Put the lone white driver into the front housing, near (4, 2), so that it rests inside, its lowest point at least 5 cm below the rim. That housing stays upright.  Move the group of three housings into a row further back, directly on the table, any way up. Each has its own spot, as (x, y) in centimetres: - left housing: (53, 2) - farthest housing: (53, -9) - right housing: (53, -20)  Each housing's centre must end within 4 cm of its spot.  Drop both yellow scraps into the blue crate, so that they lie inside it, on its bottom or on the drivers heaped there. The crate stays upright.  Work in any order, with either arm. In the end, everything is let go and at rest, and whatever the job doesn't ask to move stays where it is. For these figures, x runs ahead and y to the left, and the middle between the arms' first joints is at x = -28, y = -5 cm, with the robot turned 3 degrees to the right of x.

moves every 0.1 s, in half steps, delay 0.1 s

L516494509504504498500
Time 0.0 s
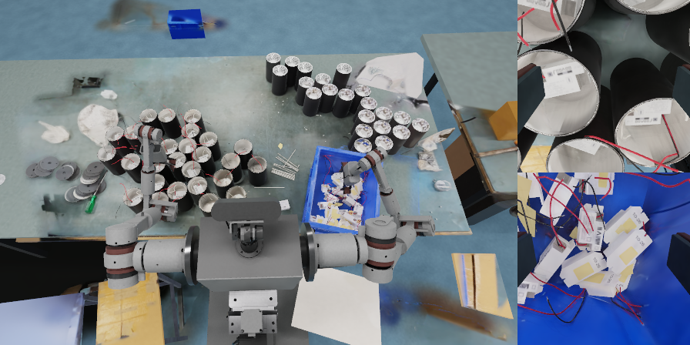C562 R594808401500596527499473596078e645787340 L388805414500600500600500503079e386791360

R503504497 L527488515507504498500
R503504497 L555480531513510498500
L579474543520514496500
L599476553524518494500
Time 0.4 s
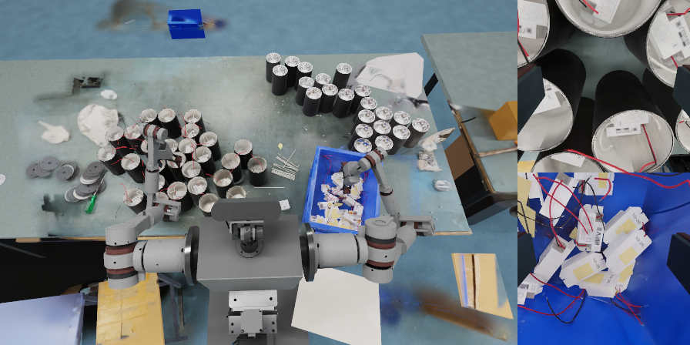C562 R594808401500596527499473596078e645787340 L398802420502600508600498496079e390791362

L610478559526520494500
L613486562528520495487
L614494563526522494487
L616504562526522494481e533512489
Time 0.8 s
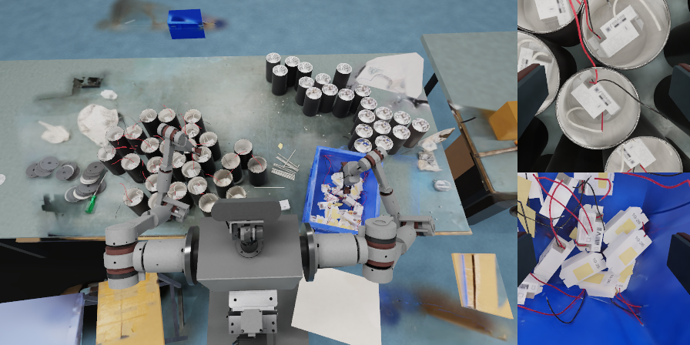C562 R594808401500596527499473596078e645787340 L423797435511595528598495479071e399790363

L614510560526520494489
L613514559526522494484
L611514561526522494489
L601514554524518494486
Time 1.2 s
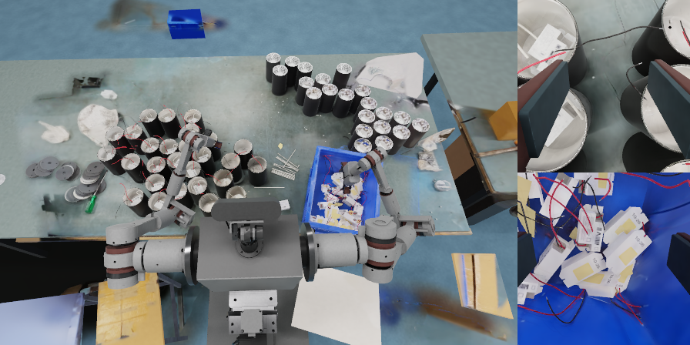C562 R594808401500596527499473596078e645787340 L449798449522586545592496461049e405793361

L589512550521516494492e491504498
L567512536515512497491e482500503
L543512526511508499495
L521506515507504498500
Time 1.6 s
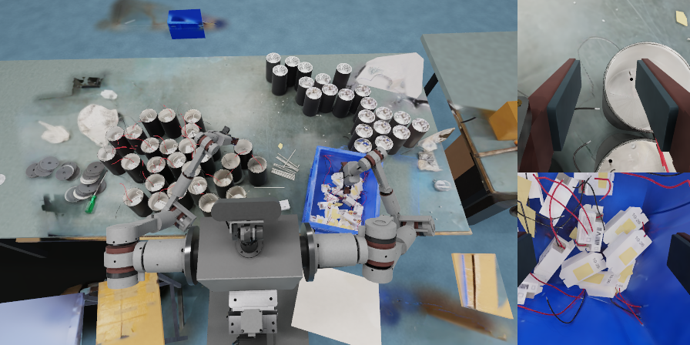C562 R594808401500596527499473596078e645787340 L469801459532578554587499450036e405794360

L506504505
Le485496505
L494502500e482498506
L492500501
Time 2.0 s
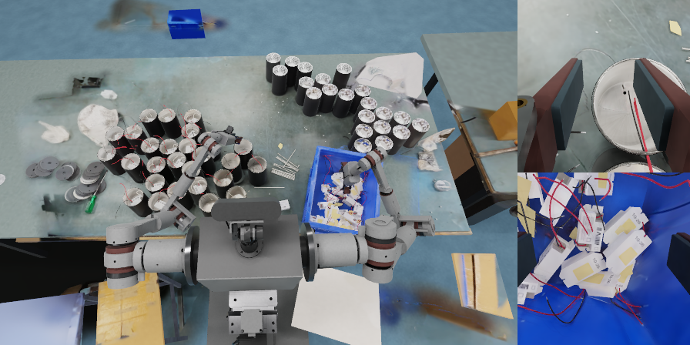C562 R594808401500596527499473596078e645787340 L472801460534577555586499448034e405793360

L492500501
L493502499
L493502499
L494500500
hold
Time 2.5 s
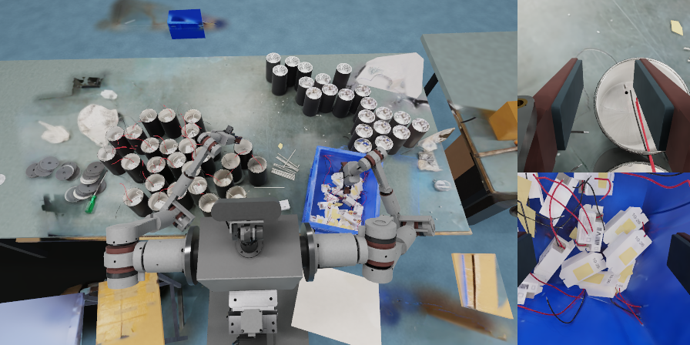C562 R594808401500596527499473596078e645787340 L472801461533577555586500449034e404793361

hold
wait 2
L499514502
L498530506
L496546507
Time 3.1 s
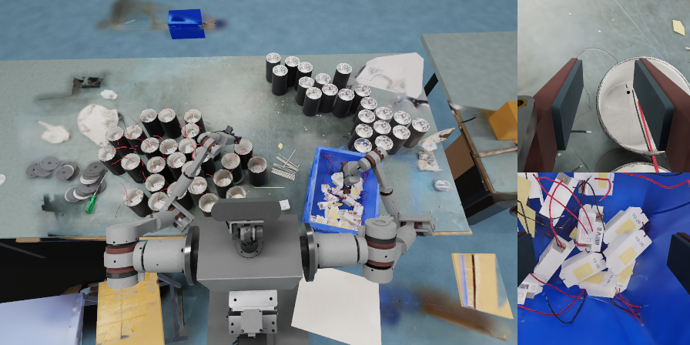C562 R594808401500596527499473596078e645787340 L471803461533576555586499449034e403794360

L495558509
L496560505e479514482
L498556499e480514480
L498540499500502500487
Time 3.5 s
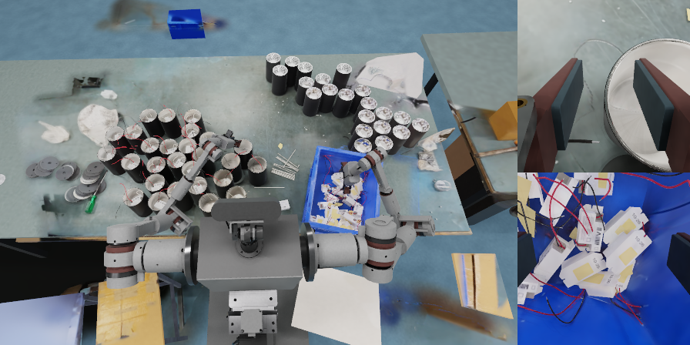C562 R594808401500596527499473596078e645787340 L470814463533576556586500449034e401797356

L500528497500502500487
L498514499500500500470
L498504499499500502478
L499498502500500500490
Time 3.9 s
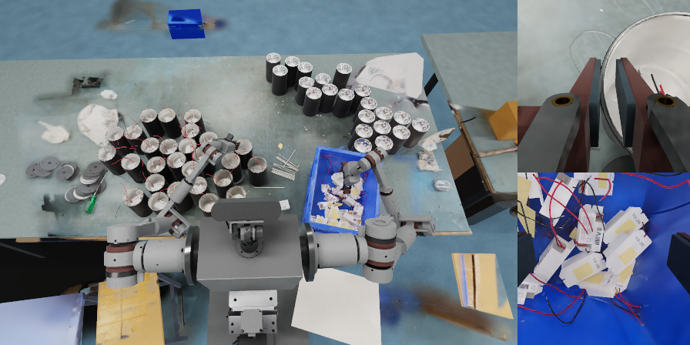C562 R594808401500596527499473596078e645787340 L470819463534576555586499449009e399798354

L502498501500500500492
L500500500500500500492
L500500500500500500492
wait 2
L500478500
L500456500
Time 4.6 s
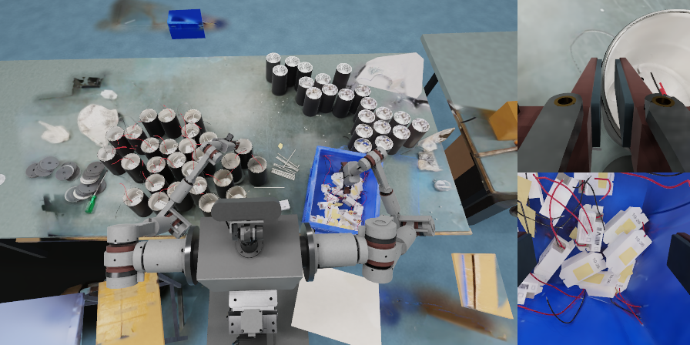C562 R594808401500596527499473596078e645787340 L470819462533577555586500449009e399797355

L506454526
L513458553
L521476589
L528490618
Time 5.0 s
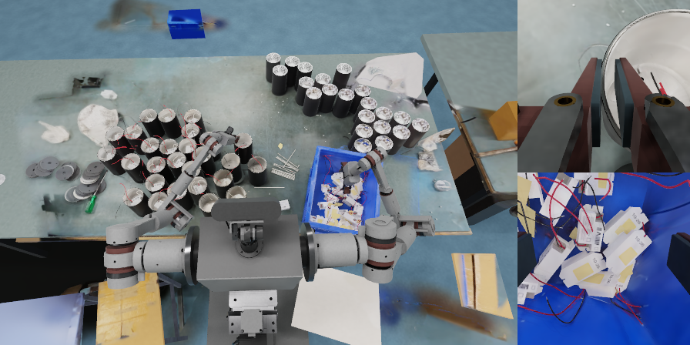C562 R594808401500596527499473596078e645787340 L471812470532577554586500449009e402791363

L527500628
L528502631e533396581
L523500614e530394573
L516500598
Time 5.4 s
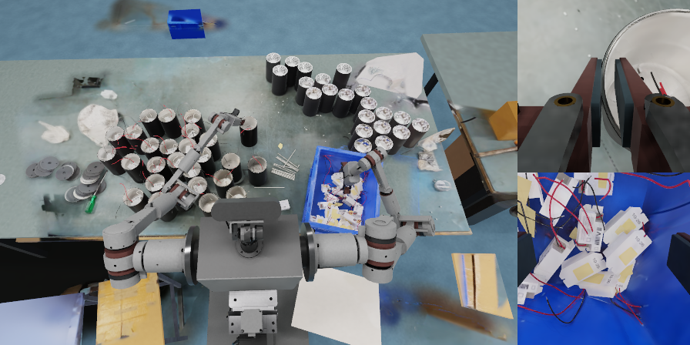C562 R594808401500596527499473596078e645787340 L477813497533577555586500449009e410773378

L512518563
L507534532
L504534514
L500530503e490492505
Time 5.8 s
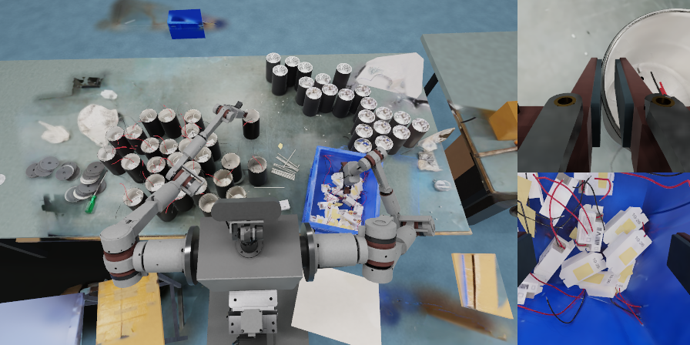C562 R594808401500596527499473596078e645787340 L480817510532577555586500449009e416759386

L500514500500500500525e484494507
L494504500502500501525
L499502502500500500520
hold
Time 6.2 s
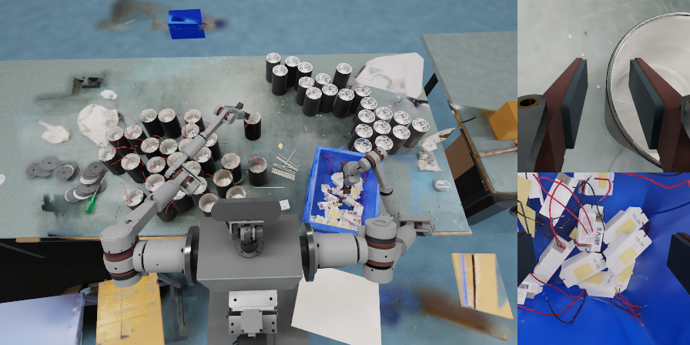C562 R594808401500596527499473596078e645787340 L481819510533576555586500449030e415758386

hold
hold
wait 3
L500480500
L500460500
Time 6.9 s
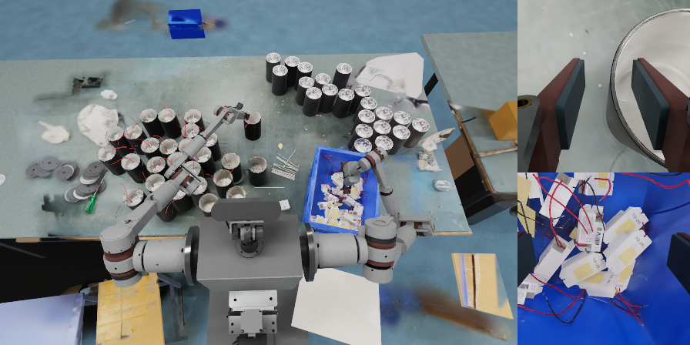C562 R594808401500596527499473596078e645787340 L480819510533577555586500449032e415758386

L497434492
L493416484
L482434453500498500500
L467464422497496503500e428548483
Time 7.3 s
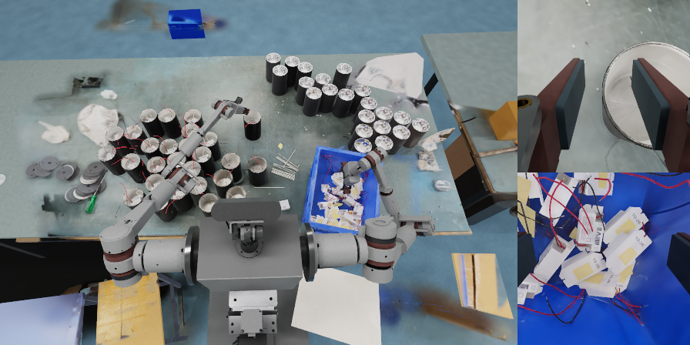C562 R594808401500596527499473596078e645787340 L480804506533577555586500449032e411759386

L460486395495496503500e420560471
L449502381493496505500
L453506376495498503500
L453504376496498502500
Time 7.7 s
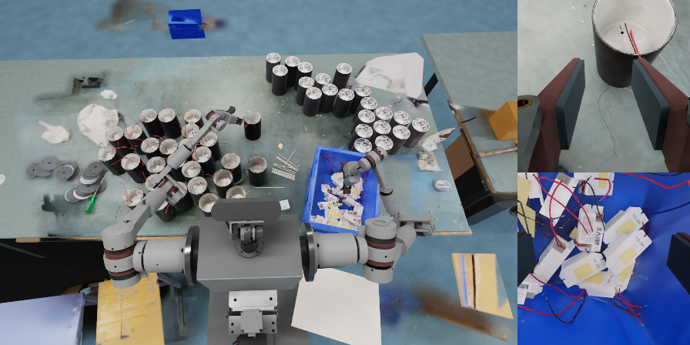C562 R594808401500596527499473596078e645787340 L471801483529580552588500452032e396771380

L453506376495496503500
L453512376492496503500e464556446
L459506391493496502500e473548451
L467506403
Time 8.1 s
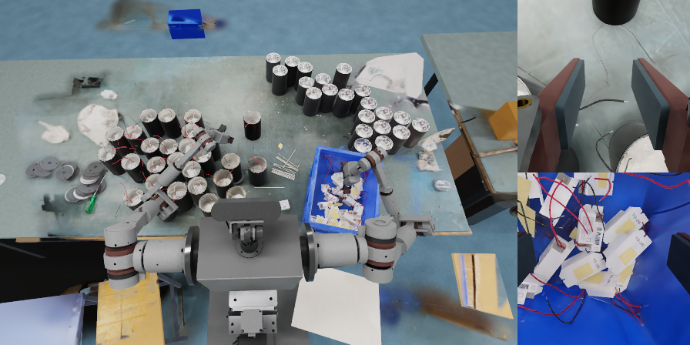C562 R594808401500596527499473596078e645787340 L461802457525583549589500454032e386783370

L476502430499498502500
L482502448
L489502470497500500500
L495504485
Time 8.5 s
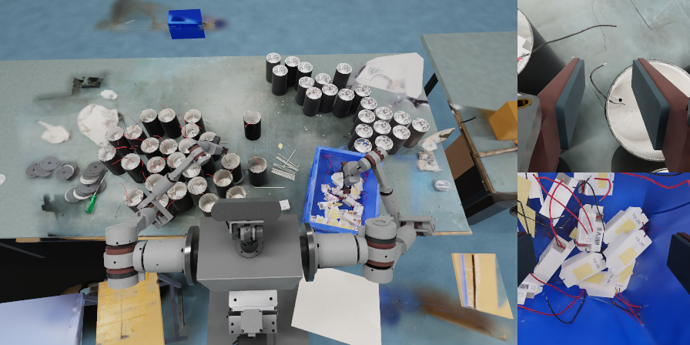C562 R594808401500596527499473596078e645787340 L455802443524584548590500456032e381789363

L498500496
hold
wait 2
L501522496
L502544494
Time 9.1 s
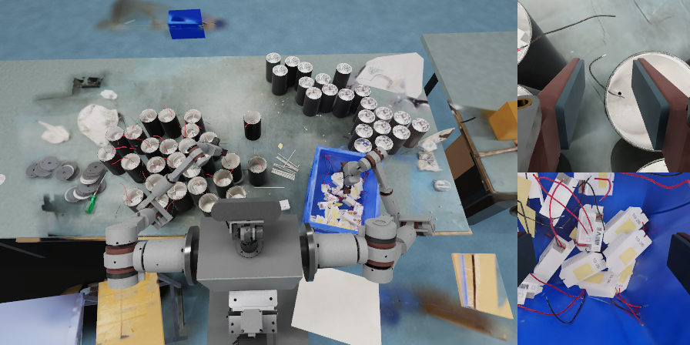C562 R594808401500596527499473596078e645787340 L455803442524585548590500456032e381790362

L500564494
L498574496
L498558496499500502489
L498540496499500502489
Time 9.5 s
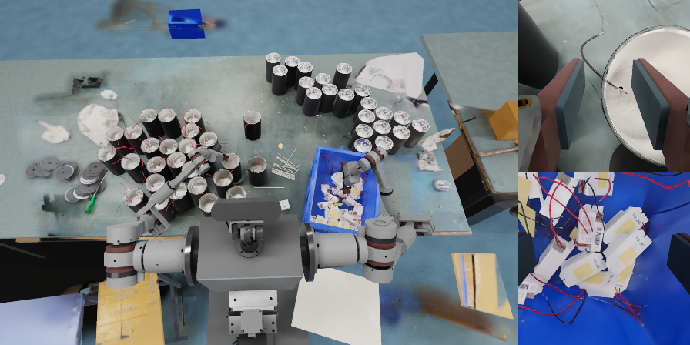C562 R594808401500596527499473596078e645787340 L455816441524585548590499456030e379794356

L500520497500500500471
L500506497500500500478
L500500500500500500490
L502500501500500500493
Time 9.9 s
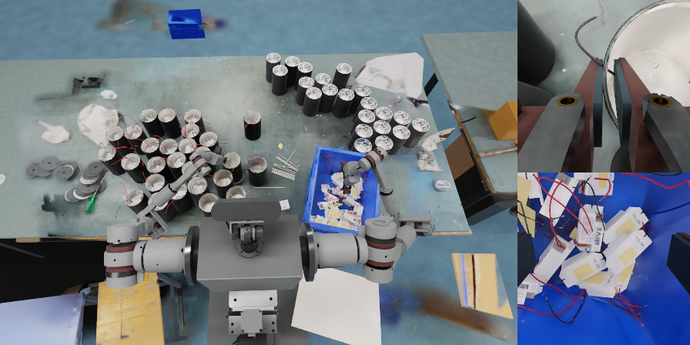C562 R594808401500596527499473596078e645787340 L455820441524585548590500456007e378796354

L500500500500500500493
L500500500500500500493
L500480500
L500462500
L502454523
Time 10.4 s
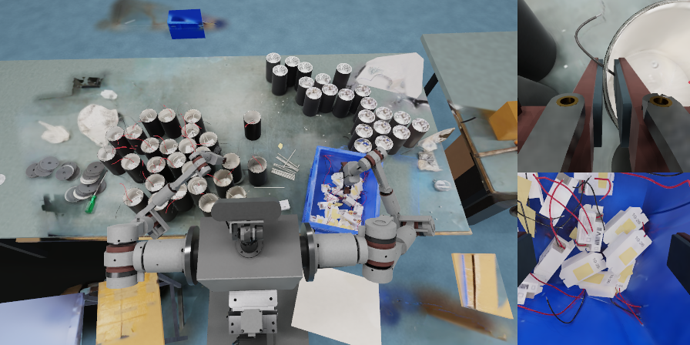C562 R594808401500596527499473596078e645787340 L454818440523585547590500456007e379795355

L502454541
L502472575
L504492603
L499498618
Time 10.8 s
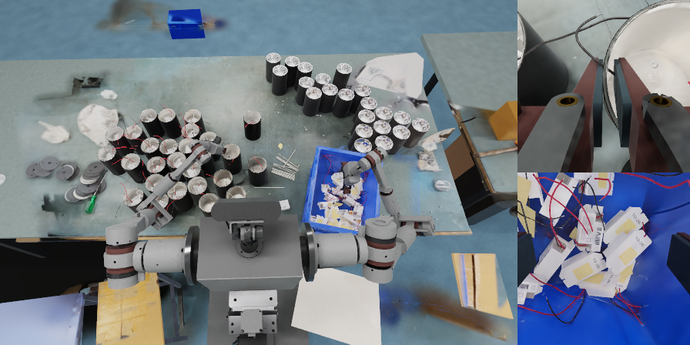C562 R594808401500596527499473596078e645787340 L455812452523585547590500456007e381788364

L499498625
L493498628
L490500628
L488500622e548434551
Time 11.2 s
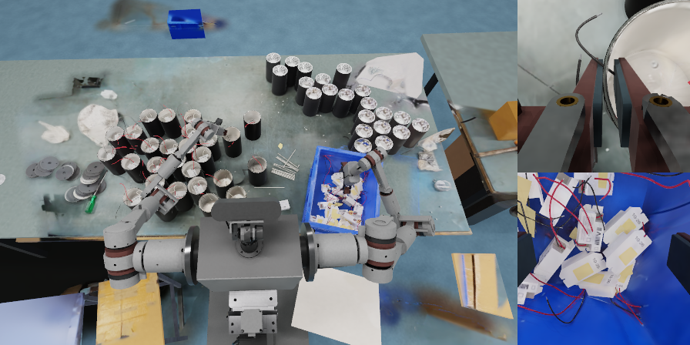C562 R594808401500596527499473596078e645787340 L454812479523585547590500456007e388776375

L485500616e552428550
L489502593
L489504575
L494520547
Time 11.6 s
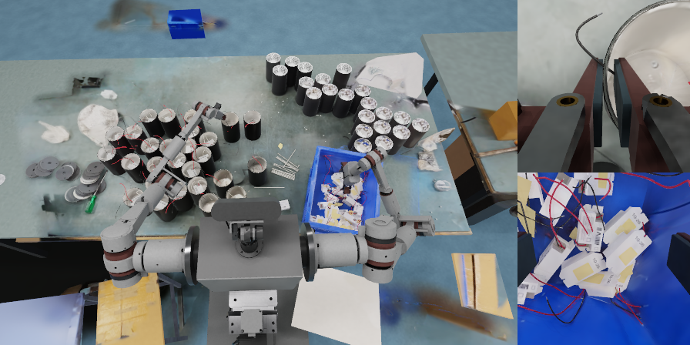C562 R594808401500596527499473596078e645787340 L451813502522585547590501456007e397763385

L497534521
L499534507
L499528502
L502514501500500500526
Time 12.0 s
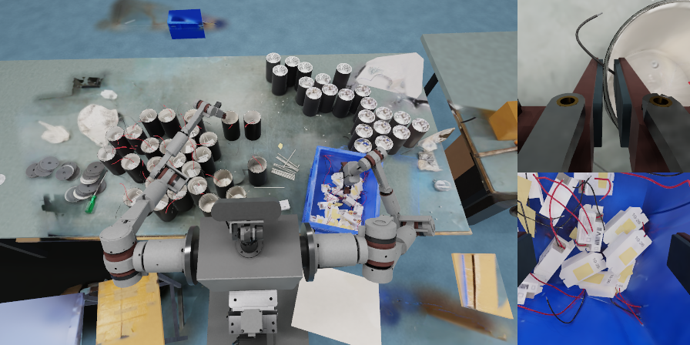C562 R594808401500596527499473596078e645787340 L450819507522585547590500457007e400759387

L501504498500500500526
L501500498500500500521
L500502500500500500505
hold
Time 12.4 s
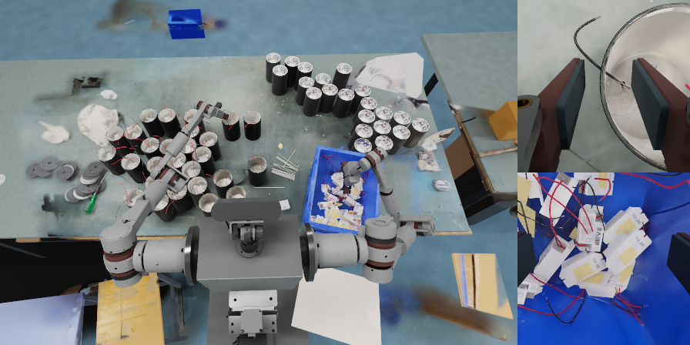C562 R594808401500596527499473596078e645787340 L451819507523585548590500456032e401759387

hold
L500480500
L500460500
L505434494
L510414488
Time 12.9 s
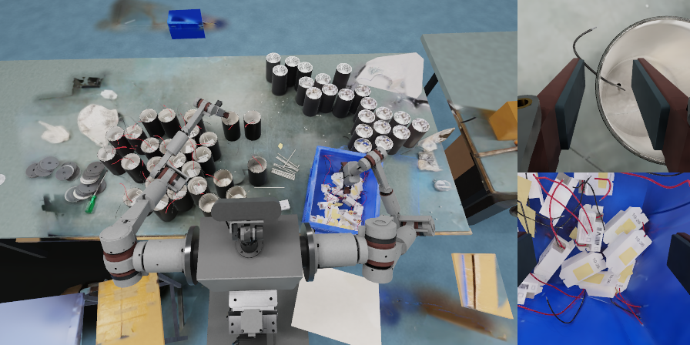C562 R594808401500596527499473596078e645787340 L452814506523585547590500456032e400759387

L531434458504504498500
L550460429508508494500
L565486405509510492500
L572502391510510495500
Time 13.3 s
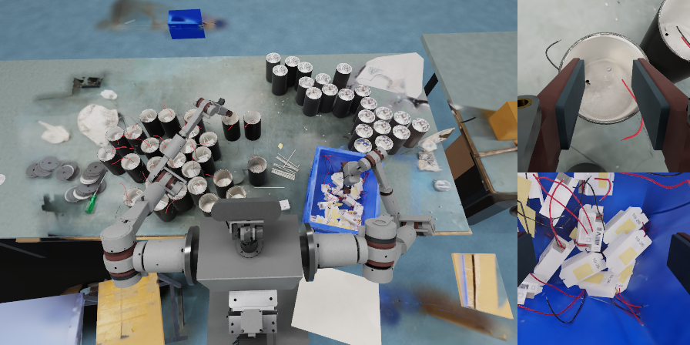C562 R594808401500596527499473596078e645787340 L460800495527582550588499453032e397765384

L573510386510510495500
L577508385508512494500
L577506385508512494500
L576506386508510494500e521568439
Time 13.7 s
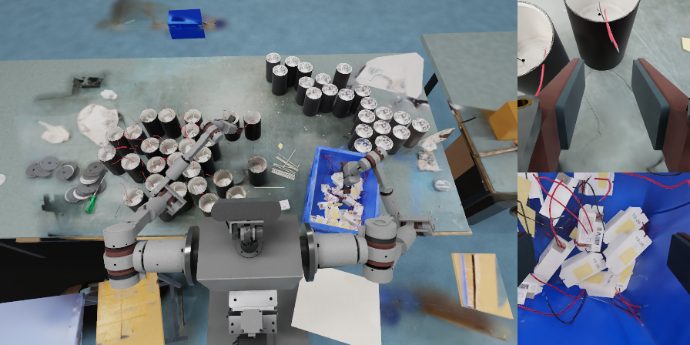C562 R594808401500596527499473596078e645787340 L476801471534577553585499447032e396781373

L577508385508512494500e526564438
L577506385508512494500
L574508385508510494500
L575506388508510494500
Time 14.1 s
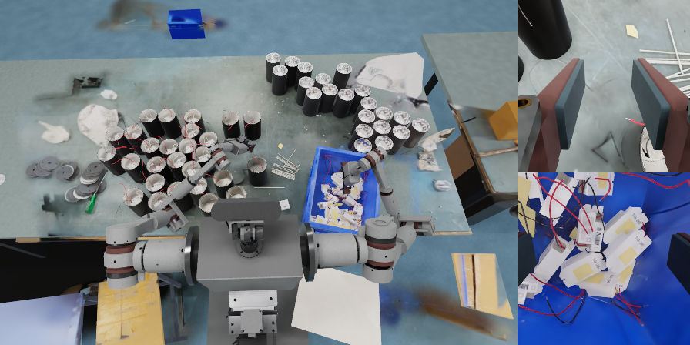C562 R594808401500596527499473596078e645787340 L491802447541572556580500440032e400794360

L563506404507510495500
L555504420504508495500e541538440
L538504443503506497500e544532445
L527502462
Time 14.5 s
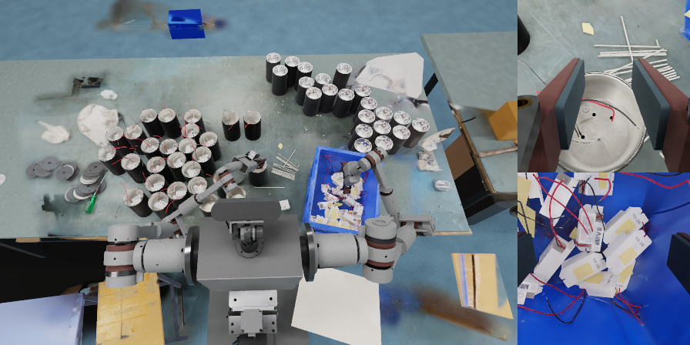C562 R594808401500596527499473596078e645787340 L503802428547568556577500436032e405802349

L514502478
L506502490501502498500
L504500495e511508483
Le514506486
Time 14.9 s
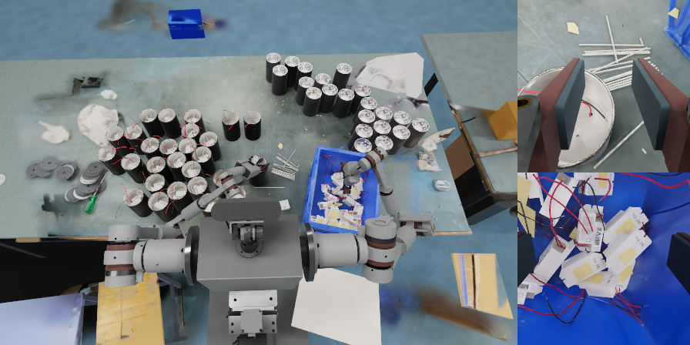C562 R594808401500596527499473596078e645787340 L506803424548567556576500435032e408804345

hold
hold
hold
L503522500
L507544501
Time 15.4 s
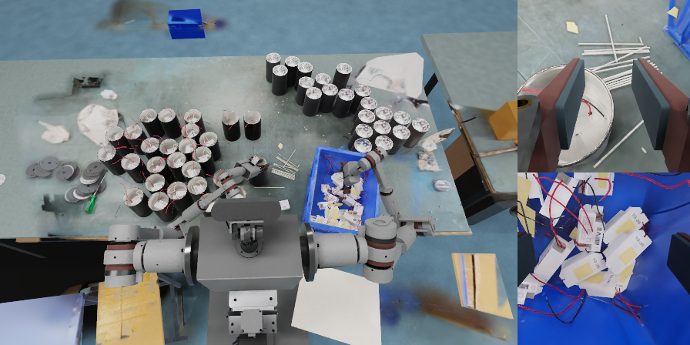C562 R594808401500596527499473596078e645787340 L506803424549567556576500435032e409805342

L506562500
L501574498e499524449
L497560497499500502489e507520451
L495544496499498502489
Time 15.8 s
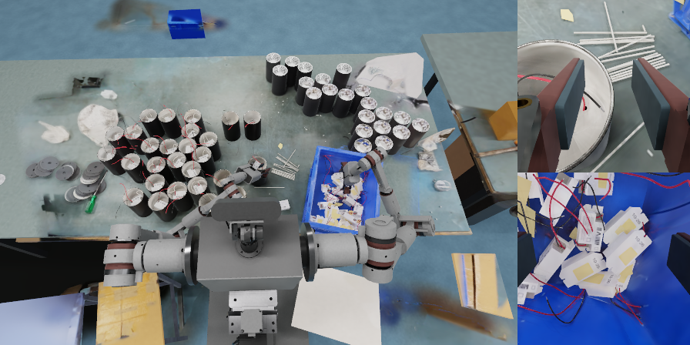C562 R594808401500596527499473596078e645787340 L507816424549567556575500434030e408808336

L500518500500500500471
L500504500500500500478
L500500500500500500490e512502489
L501502498499500502491e511502491
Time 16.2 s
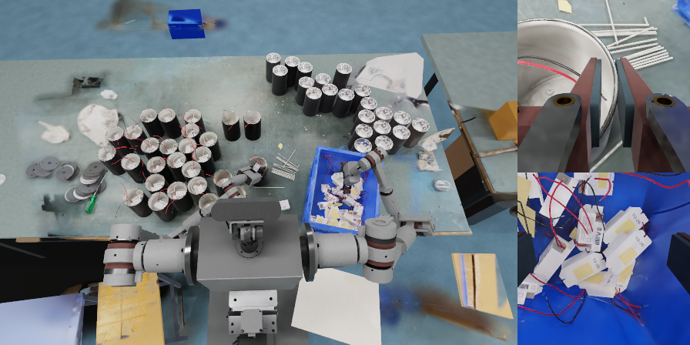C562 R594808401500596527499473596078e645787340 L507819424549566557576500434009e408810332

L500502500500500500491
L500500500500500500491
hold
hold
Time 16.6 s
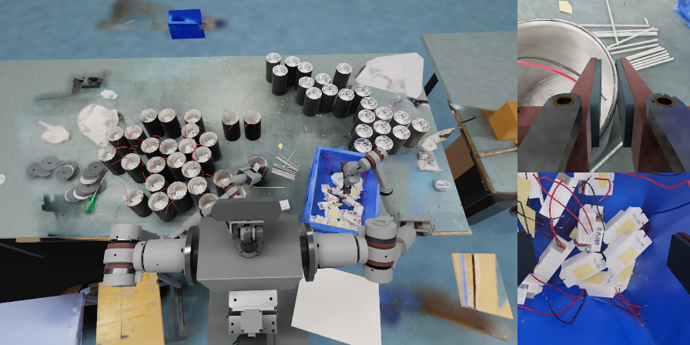C562 R594808401500596527499473596078e645787340 L507819424549566557576500435009e409810332

hold
L500478500
L500456500
L510454525
L518458550
L530474586
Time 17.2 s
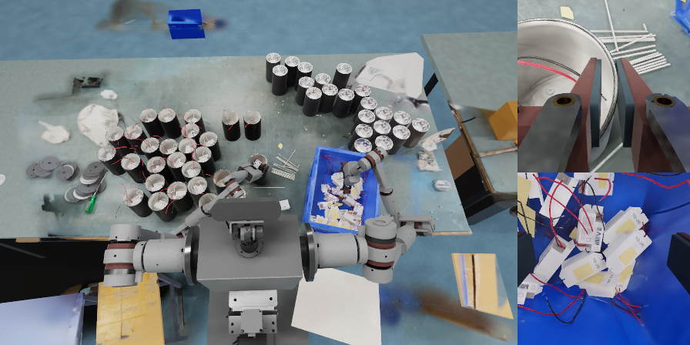C562 R594808401500596527499473596078e645787340 L508813427548568555576500435009e413807337

L543490613
L544496627
L545496633e517424604
L541498634e507412609
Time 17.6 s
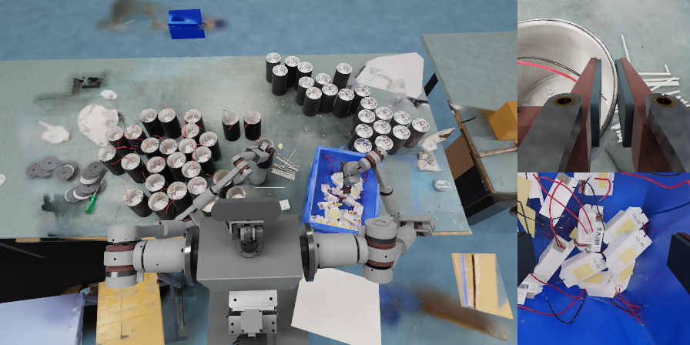C562 R594808401500596527499473596078e645787340 L517812451548568555576499435009e420796353

L532498638
L526498636
L523498633e534382584
L514500617e526382575
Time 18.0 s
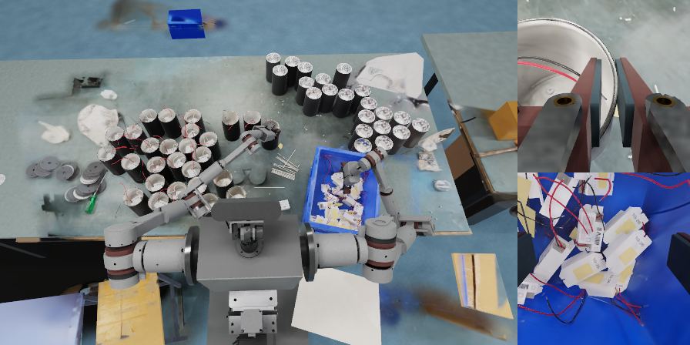C562 R594808401500596527499473596078e645787340 L524813480548568556576499435009e426777372

L501500601
L501518564
L501534533
L501534514e515466510
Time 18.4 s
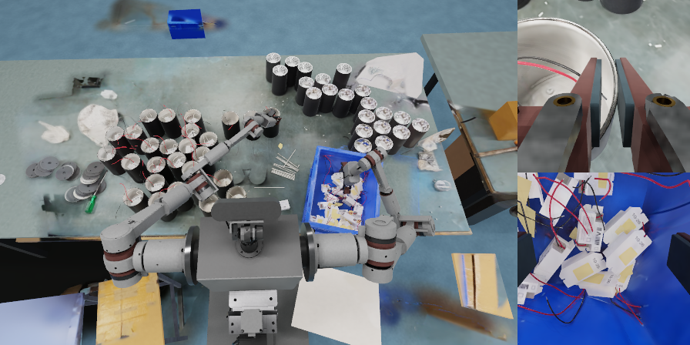C562 R594808401500596527499473596078e645787340 L525815498548567556576500435009e433757382

L502528501e505482507
L500514500502500501524
L500506500500500500524
L500502500500500500520
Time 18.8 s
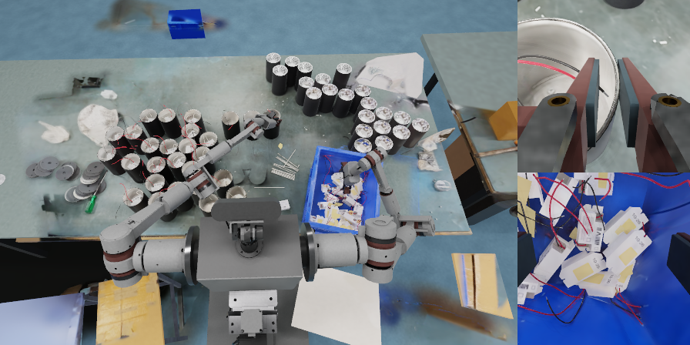C562 R594808401500596527499473596078e645787340 L526819500548567557576500435020e435753383

hold
hold
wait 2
L501478498
L500458500
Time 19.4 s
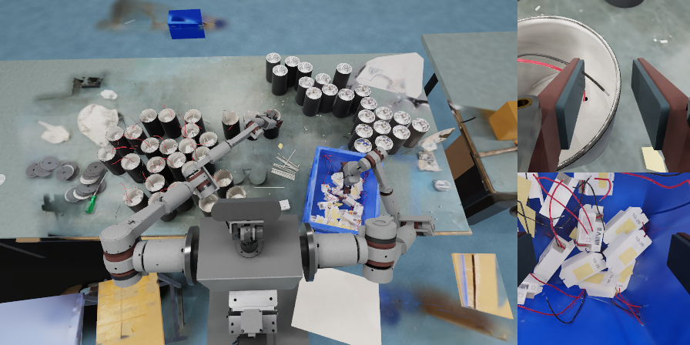C562 R594808401500596527499473596078e645787340 L526818499548567557576500435032e435753383

L499434489
L499414476
L496444436497512503506e435530508
L502470399496522505506e428546499
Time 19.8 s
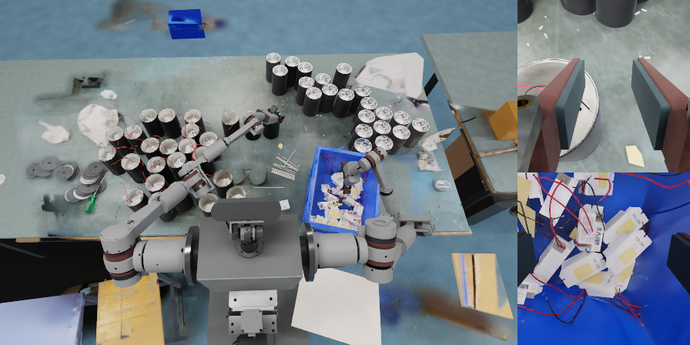C562 R594808401500596527499473596078e645787340 L527803494549567555575500434033e428756384

L499492375498522506510
L500500364498522506507
L502504359495522506510
L497506361495522506507e474566462
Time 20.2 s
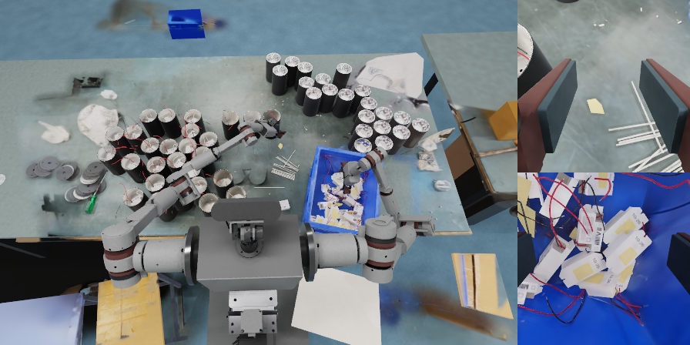C562 R594808401500596527499473596078e645787340 L527801467554571545563502422044e415767382

L502504359498524506510e488570453
L504508356496522505507
L501510357495522506510
L499516360495524506507e502554452
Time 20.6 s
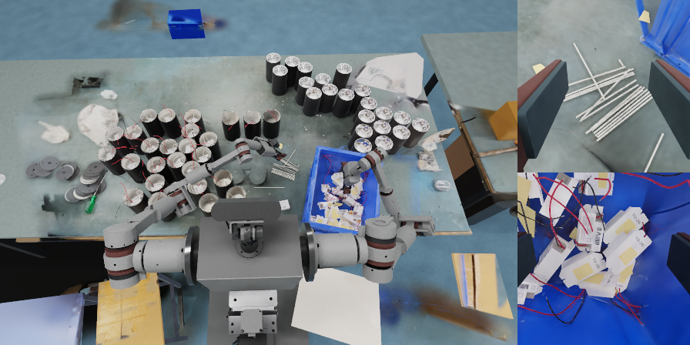C562 R594808401500596527499473596078e645787340 L527803436556576533549502413055e410779374

L499536365495524506509e512568437
L501560369495522506506
L502580386496518505500
L499600399496514505500e501574406
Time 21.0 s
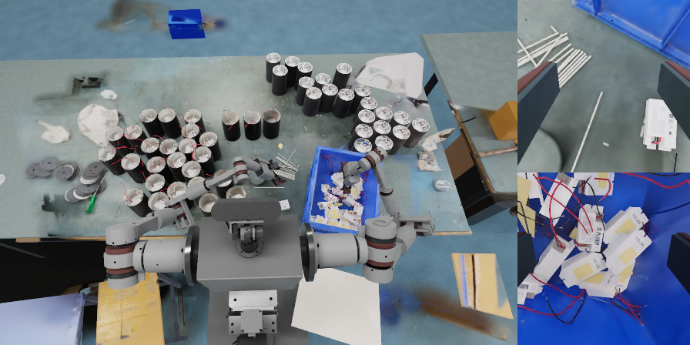C562 R594808401500596527499473596078e645787340 L527812408558579521533501406064e409791363

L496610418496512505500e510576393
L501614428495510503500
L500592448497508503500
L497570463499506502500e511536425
